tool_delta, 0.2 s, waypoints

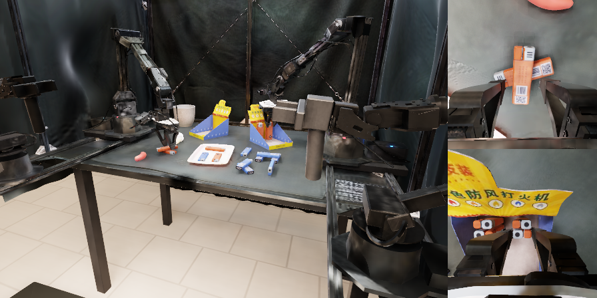R 214 275 1177, -15 94 30, 90 1 43, 24. L -223 323 1005, -1 100 0, -65 -1 76, 45. Camera 350, 0 32 95, 100 0 0

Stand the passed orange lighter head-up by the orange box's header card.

R500500500500500500513 L500500500500499500455
